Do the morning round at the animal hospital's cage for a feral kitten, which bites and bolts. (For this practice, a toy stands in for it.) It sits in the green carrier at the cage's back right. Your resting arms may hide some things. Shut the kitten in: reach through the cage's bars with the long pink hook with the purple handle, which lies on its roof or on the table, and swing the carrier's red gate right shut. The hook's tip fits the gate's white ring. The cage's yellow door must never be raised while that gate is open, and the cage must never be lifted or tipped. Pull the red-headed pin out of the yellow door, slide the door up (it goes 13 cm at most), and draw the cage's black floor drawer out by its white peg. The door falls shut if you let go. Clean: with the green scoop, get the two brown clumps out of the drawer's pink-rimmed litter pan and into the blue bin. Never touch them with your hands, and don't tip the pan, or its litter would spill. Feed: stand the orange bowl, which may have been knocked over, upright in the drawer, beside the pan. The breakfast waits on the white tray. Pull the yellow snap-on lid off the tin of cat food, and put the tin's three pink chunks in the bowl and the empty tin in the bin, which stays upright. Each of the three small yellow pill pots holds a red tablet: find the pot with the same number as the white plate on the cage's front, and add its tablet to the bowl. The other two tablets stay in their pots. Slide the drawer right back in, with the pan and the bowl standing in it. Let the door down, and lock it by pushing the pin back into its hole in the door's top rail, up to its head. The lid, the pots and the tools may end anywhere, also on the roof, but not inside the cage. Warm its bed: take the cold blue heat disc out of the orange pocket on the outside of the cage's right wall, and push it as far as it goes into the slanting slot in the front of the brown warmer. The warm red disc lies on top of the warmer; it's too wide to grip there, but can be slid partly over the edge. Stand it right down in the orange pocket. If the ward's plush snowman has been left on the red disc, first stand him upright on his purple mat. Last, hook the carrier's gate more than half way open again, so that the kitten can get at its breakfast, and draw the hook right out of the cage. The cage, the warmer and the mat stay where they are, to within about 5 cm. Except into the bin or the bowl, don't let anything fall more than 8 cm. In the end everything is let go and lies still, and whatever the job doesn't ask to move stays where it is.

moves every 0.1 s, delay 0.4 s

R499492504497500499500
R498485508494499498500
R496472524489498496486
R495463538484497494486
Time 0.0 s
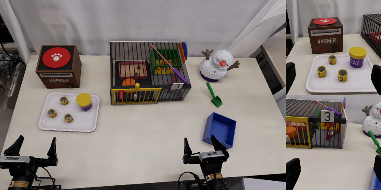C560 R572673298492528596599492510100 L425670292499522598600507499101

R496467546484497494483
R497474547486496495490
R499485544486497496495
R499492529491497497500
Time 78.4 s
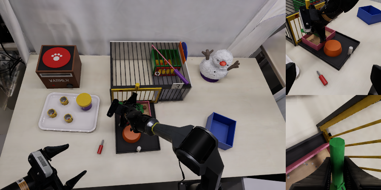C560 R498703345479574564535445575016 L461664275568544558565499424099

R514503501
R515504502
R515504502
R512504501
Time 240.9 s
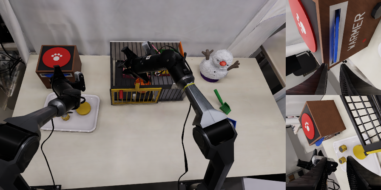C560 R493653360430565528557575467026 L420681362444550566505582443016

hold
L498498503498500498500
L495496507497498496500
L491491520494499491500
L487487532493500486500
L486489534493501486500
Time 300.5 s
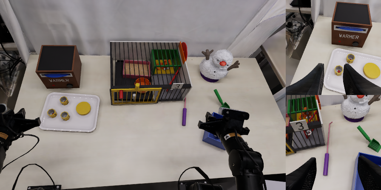C560 R583653314510560579599500487056 L412651309481557580598502521025

hold
hold
hold
hold
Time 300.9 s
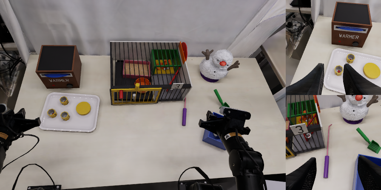C560 R584652315511559580599501486056 L412651309481557580598502521025

hold
hold
hold
hold
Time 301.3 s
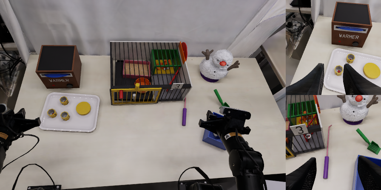C560 R584652315511558581599500486056 L412651309481557580598502521025

hold
hold
hold
hold
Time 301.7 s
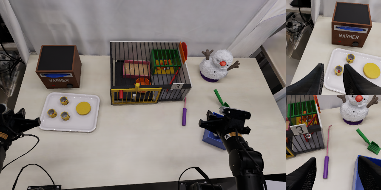C560 R584652315511558581599500486056 L412651309481557580598502521025

hold
hold
hold
hold
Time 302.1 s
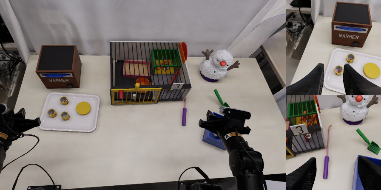C560 R584652315511558581599500486056 L412651309481557580598502521025

done
